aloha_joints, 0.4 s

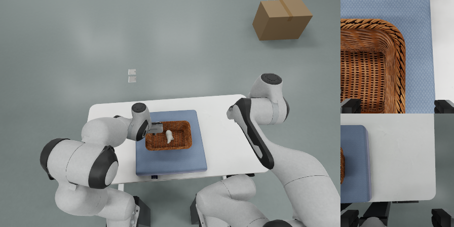R joints 18 -48 -32 -143 -24 99 44, 310 -396 338, 0 0 -100, -1 -100 0, 77. L joints -16 -3 -4 -153 -1 150 -155, 386 105 91, -1 0 -100, 1 100 0, 78. Camera -126 -34 1127, 53 -1 -85, -5 -100 -2
[-0.281, -0.054, -0.076, -2.677, -0.013, 2.615, -2.700, 1.00, 0.315, -0.845, -0.566, -2.503, -0.422, 1.726, 0.771, 0.99]

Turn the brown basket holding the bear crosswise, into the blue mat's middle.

[-0.284, -0.284, -0.073, -2.638, -0.034, 2.353, -2.693, 1.00, 0.315, -0.845, -0.566, -2.503, -0.422, 1.726, 0.771, 1.00]
